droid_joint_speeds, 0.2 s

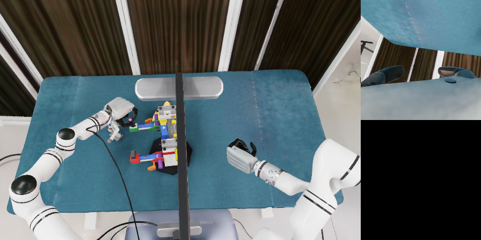R joints 65 -47 -35 -119 -87 75 -89, 393 -251 257, 72 -34 -60, 24 94 -24, 51, tips -12 91 129, -26 132 150, -24 69 86, -40 74 74, -55 78 62. L joints -51 -74 -44 -59 5 -20 85, 544 169 201, -10 -28 -96, 81 -59 9, 15, tips -13 98 115, 3 115 148, 10 72 83, 28 75 80, 45 79 71. Camera -43 0 1238, 49 -2 -87, -6 -100 -1

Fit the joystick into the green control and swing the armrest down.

[0.00, 0.00, 0.00, 0.00, 0.00, 0.00, 0.00, 0.48, 0.000, 0.000, 0.000, 0.000, 0.000, 0.000, 0.000, 0.000, 0.000, 0.000, 0.000, 0.000, 0.000, 0.000, 0.000, 0.03, -0.01, -0.02, -0.01, 0.01, -0.01, 0.03, 1.00, 0.000, 0.000, 0.000, 0.000, 0.000, 0.000, 0.000, 0.000, 0.000, 0.000, 0.000, 0.000, 0.000, 0.000, 0.000]
